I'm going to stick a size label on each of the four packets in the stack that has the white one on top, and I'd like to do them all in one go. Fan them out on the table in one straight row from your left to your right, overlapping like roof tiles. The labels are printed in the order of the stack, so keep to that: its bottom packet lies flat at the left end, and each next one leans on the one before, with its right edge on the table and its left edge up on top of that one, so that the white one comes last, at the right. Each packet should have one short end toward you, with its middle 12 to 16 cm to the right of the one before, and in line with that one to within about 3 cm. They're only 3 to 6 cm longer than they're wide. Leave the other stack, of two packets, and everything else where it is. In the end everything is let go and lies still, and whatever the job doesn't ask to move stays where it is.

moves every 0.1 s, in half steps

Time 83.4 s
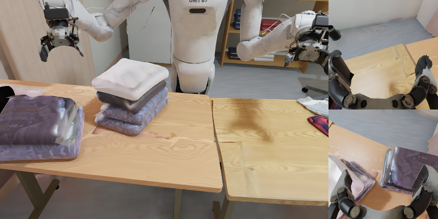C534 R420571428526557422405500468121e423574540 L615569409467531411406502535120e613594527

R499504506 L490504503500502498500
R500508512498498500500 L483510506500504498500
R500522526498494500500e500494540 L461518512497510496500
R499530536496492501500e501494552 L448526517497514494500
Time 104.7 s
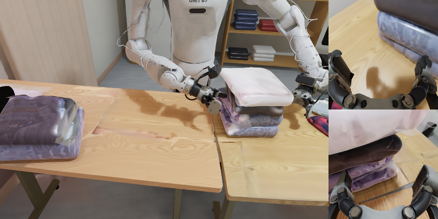C534 R568621442588524460461492408121e471600534 L636633444432536436434510575119e658562543

R520494495 L477494493e513482492
R510496499 L476502501
R498498498 L478500501
R492496499 L476498499
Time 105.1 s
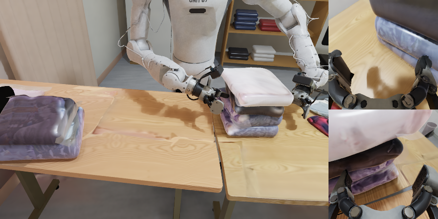C534 R569621441588524460460492408121e472600533 L633633443433536436434510575120e659561543

R486496500 L472496500
R486496500 L471496498
R484496500 L471496498e504494497
R484496502 L471496498e505494495
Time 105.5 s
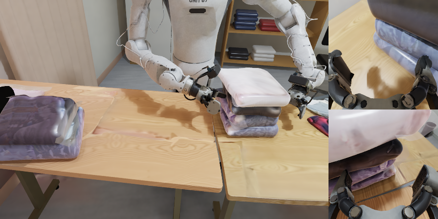C534 R565621441588524460461492408121e470600533 L628633443433536435434510574120e659561544

R484498502 L472496500
R484498502 L472498500
R484500504 L472498500
R482500504 L472498502
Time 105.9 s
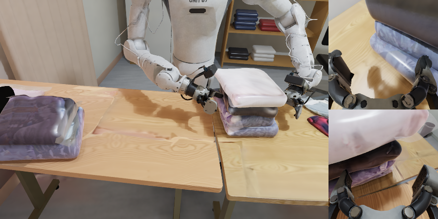C534 R562620440588524460461492408121e468599533 L624633442432536436435511575120e659561544

R482502504 L472498502
R482502504 L472498500
R484502504 L472498500
R484502504 L472498500
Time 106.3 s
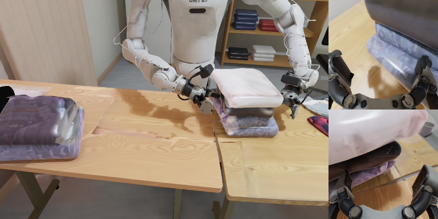C534 R558620440588524460461492409121e465599534 L620633442433536436434511575120e658561545

R483502506e478496501 L470498500
R483502506e476494501 L470498502
R484500504 L470498502
R484496498 L472498500
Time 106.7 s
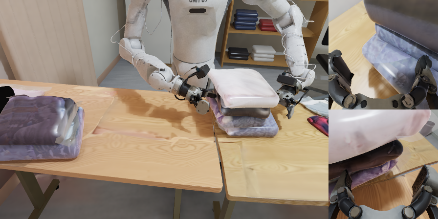C534 R555621440588524460461493408121e462598534 L615633442433536436434511575120e657562545

R484496498 L470498500
R484496498 L470496500
R484494498 L472496500
R486494500 L474496500
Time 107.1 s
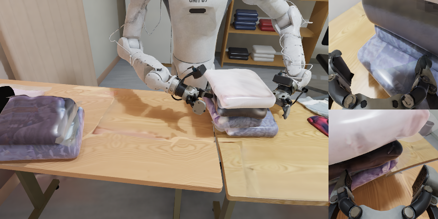C534 R551620440588524460461492408121e460598534 L611633441432536436435510575120e657563546

R490496501e479494497 L480496501
R492498501e479494495 L480498501
R492498501 L480498501
R490496499 L480498501
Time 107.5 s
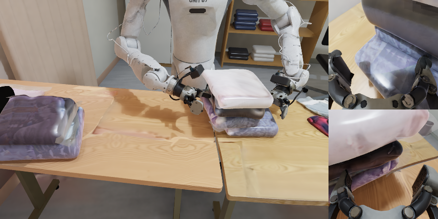C534 R549620440588524460460493408121e457597533 L609632441433536436434511575120e656564546

R492496501 L482498501
R494496501 L484498500
R498496500 L488498500
L490498501
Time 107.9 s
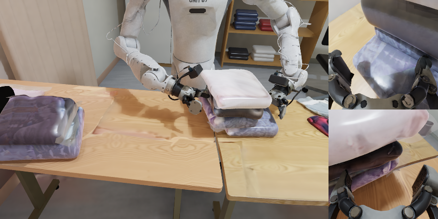C534 R548620439588524460460492408121e456597533 L607632441432536436435510575120e656565546

L492498501
L494498501
L494498501
L494498501
L494498501
L494498501
R498498502 L490498501
R496500503 L488498502
R490502501 L482498501
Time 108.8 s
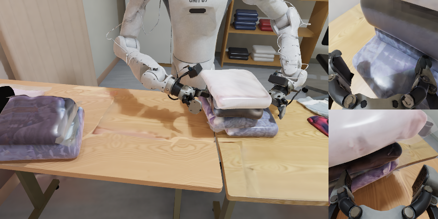C534 R547619439589523460461492408121e456596533 L606632441432536436434510575120e655565546

R486502502 L478498501
R482510503500500498500 L474492502
R482516503499500496500 L474486502
R480534505499502494500e482492499 L476474501
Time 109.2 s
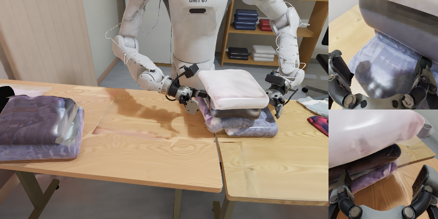C534 R544619439589519459460492409121e454596534 L603631441433537436435510575120e655565547

R482544504499502492500e481494497 L478464501
R485550506497498494500 L476460499
R488542504497498492500 L476462499
R486534502497500494500 L476474501
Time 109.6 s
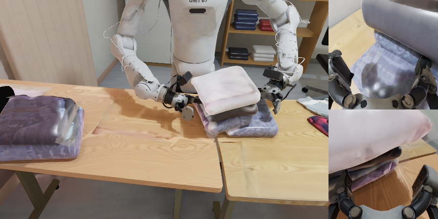C534 R541627440590513459459492409121e452595533 L599625441432536436434510575120e655564549

R486526502 L476484501
R484516500 L478496501
R482512501 L478502503
R484508500 L482504503
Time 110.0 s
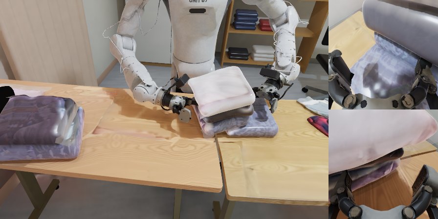C534 R539629440590511459459492409121e451595533 L596625441432536436434510575120e655564549

R484508500 L484502502
R484508500 L484502502
R484510500 L484504502
R484510500e485492494 L486504502
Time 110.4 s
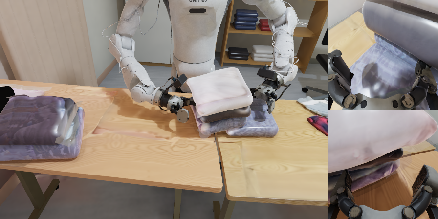C534 R537630440590511459459492409121e450594533 L593626442432536436434510575120e654565549

R486510502e485492494 L488504502
R492508499 L492504501
R496506499 L496502503
R495504497
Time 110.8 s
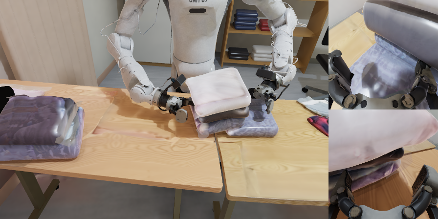C534 R536630440590512459459493409121e448593533 L592626441432536436435510575120e654566549

R495504497
R496504499
R496504499
hold
hold
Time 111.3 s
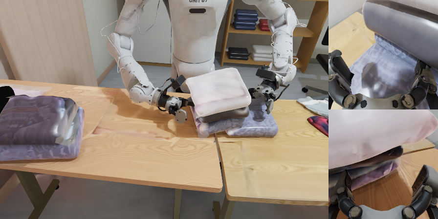C534 R535631440590512459459492409121e448593532 L592626442432536436435510575119e654566549

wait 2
R492500501 L506498499
R484498500 L514496500
R468496501 L530490498502502500500
R456494500 L544486494502502498500
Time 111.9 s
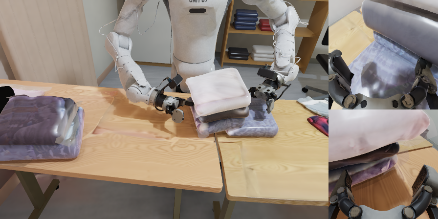C534 R531630440590512459459492409121e445592533 L594626443430537439437509577119e656564548

R439496500 L536484497501510490500
R432496504 L521486503502518484500
R430492508505500503500 L505482505501524480500
R433488511507500505500e447464510 L495480509503528477500
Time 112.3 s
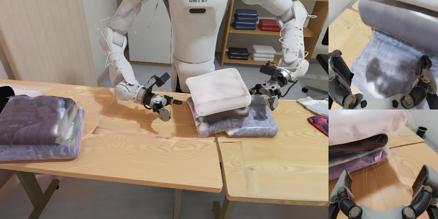C534 R517628440590513459459493409121e438587534 L597624446427547451450512586119e661557544

R435478511505500507500e441456510 L491480509503528477500
R437474513505498509500 L491478505503528477500
R439464511505498509500 L489478508503530477500
R437468515508500511500 L487478508503530477500
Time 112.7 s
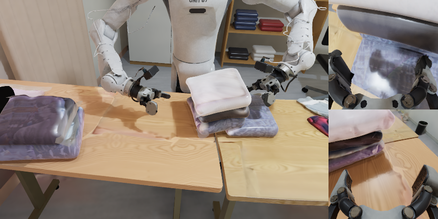C534 R505621441589520460460494408121e427578536 L594621449427561469473515595119e666550536

R438472517508500511500 L487480508503528477500e524446438
R440470517507500509500e447434508 L487478508503530477500e523444434
R440470517507500509500e448428505 L485484508503528479500
R440470517506498511500 L478486503502522484500
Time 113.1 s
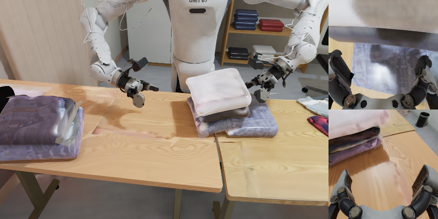C534 R492615444588528461460496408121e417566538 L591619453433573487495513599119e669543526

R439464513506498511500 L467494497499514490500e496508468
R437466513508498511500 L456500492497506496500e494516473
R437472515508498511500 L451508495
R439472515508500511500 L441506494
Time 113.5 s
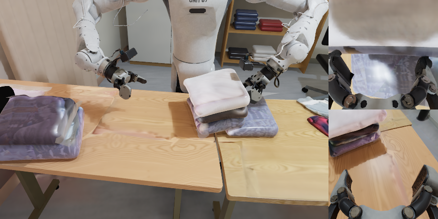C534 R479607446586536463461497408121e411553539 L584621454436577490501513599120e667548521

R440472517508500511500e476420503 L435506495
R440472517508500511500 L434506493e481538476
R437468513508500511500 L436506493e480532473
R439464511505498509500 L439506495
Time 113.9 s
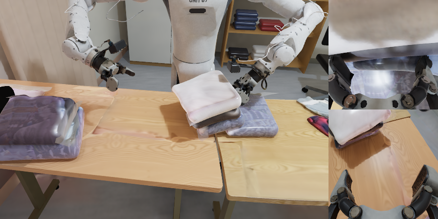C534 R467600449583544465462499408121e407538540 L572623454436576490501513599120e663556518

R445470508505500509500 L437508495
R450474507505500507500 L437508495
R467482507503500506500 L437506495e472536474
R476488501503500504500 L440504492e472530472
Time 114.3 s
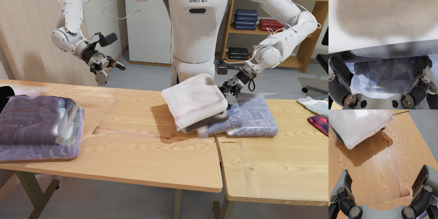C534 R459596450581548467462500407121e407529540 L560626454436576490501514599120e657565514

R490494501 L463502493
R496498499 L467504493
L469508492
L467506493
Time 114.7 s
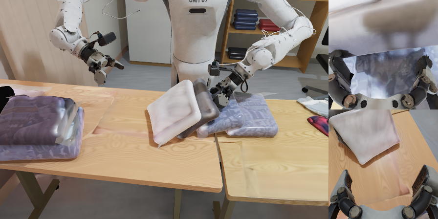C534 R458595450581549467462500407121e407529540 L553627454436576490501514599121e653569512

L471506494
L475506495e490506483
L479506497e494502483
L483506496
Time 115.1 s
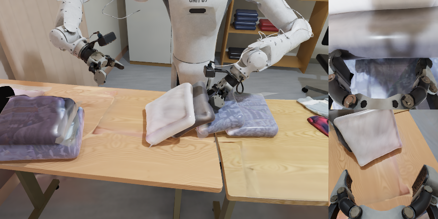C534 R458595450581549467462500407121e407529540 L549629454436576490501514599121e651570510

L485506496
Re499488496 L488502498
Re499488496 L490504497
R501508506 L487506496
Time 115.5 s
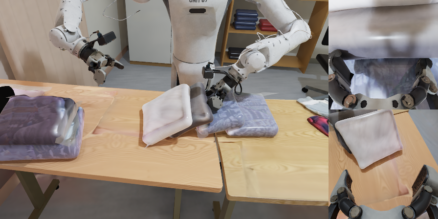C534 R458595450581549467462500407121e407528540 L548630454436576490501514599121e650571509

R501504504 L485504496
R501494496 L490500497
R502496498 L494498497
L495498497
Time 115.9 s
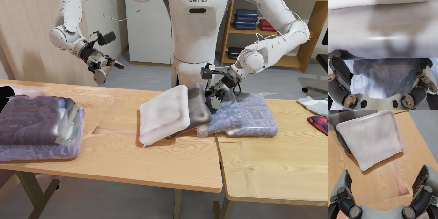C534 R458595450581549467462500407121e407527540 L547630454436576490501514599121e649572509

L495498497
L495498497
L495498497
L497498496
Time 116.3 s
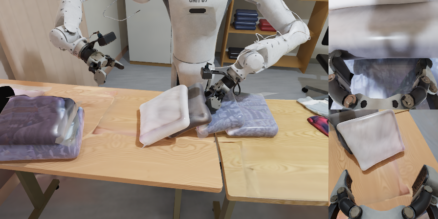C534 R458595450581549467462500407121e407528540 L547630454436576490501514599121e649572509

L497498496
R507502493502504502500 L499494496
R514504486505506503500 L504492497
R533506475509508507495 L514484498
R547508463511512509495 L522476497
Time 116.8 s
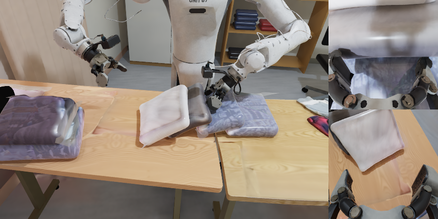C534 R462598447576556466457504410119e407534540 L548629454435575490500513599120e650571509

R560502453511516509493 L519472493
R563492445511516507500 L513472494
R558488451509512507500 L511474492
R558492449507512507500 L503472492498502500500
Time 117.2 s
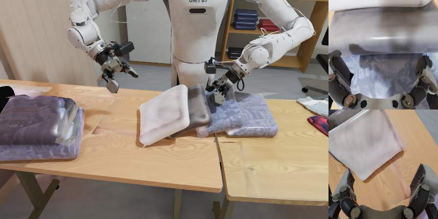C534 R472600438567565464446510417113e411552535 L550624454435575491501513599120e653569509

R559496449509514509500 L495470491e504488483
R564496451511514509500 L491468491e501490482
R563494449511514509492 L489470493
R563496447511514509492 L485468494498502498500
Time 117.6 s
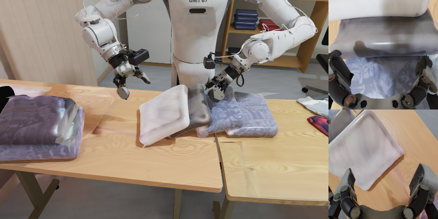C534 R482602430559572464436513424111e417563525 L548619454435575491502513599120e653567507

R559496449511514509495 L481468493
R559496449511514509495 L479466493
R561498447514516510500 L479466495
R559498449514514510500 L481468495498502502500
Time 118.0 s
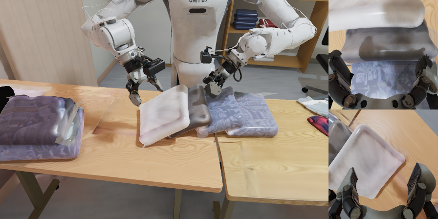C534 R494604420547581466425516436102e429570508 L544613453435576492503513599120e650568503

R561498449512514510500 L481474493
R559502447512516510500e551480416 L481480491
R558504453512514510500e545468421 L478482489
R550510457514514512495 L478494485500502500500
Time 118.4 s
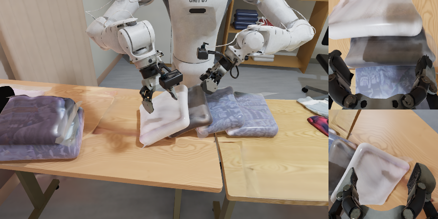C534 R504606412538587469418517445102e438568494 L540610453435575492504514599120e648569500

R555518458516516512495 L477504481
R550516465512512510500 L481506482
R546522471512512510500e553466448 L481510480
R546534471514516512500e559462447 L479514477
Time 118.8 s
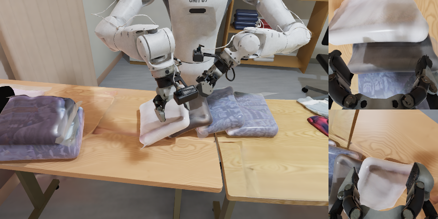C534 R515613405528593477411516458097e452565482 L535611450434575493505514599120e643572497

R537528475510512513500 L481514480
R537532479510512511500 L479514481498500500500
R538540481512514510500 L477516479
R534536485511510507500 L481512480500502500500
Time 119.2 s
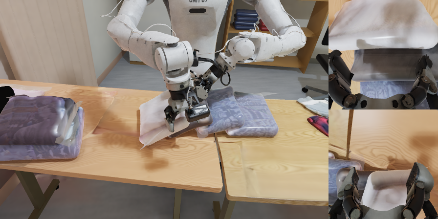C534 R522622402519597483406513468097e465561476 L530615447434575493506514599120e638575494

R525528488507508505500e546476479 L485510482
R517526490505508505500e536478483 L485508482
R513522490503506508500 L486508486
R511516492503504504500 L490506487
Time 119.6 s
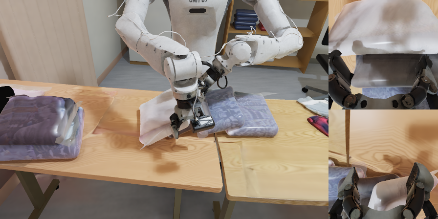C534 R526628401515598486404511473097e472559473 L527616445434575494507514599120e635576492

R509512495 L495504491e498492486
R505510495500502502500 L497502490e502490488
R504510499 L503502490
R504510501 L503502490
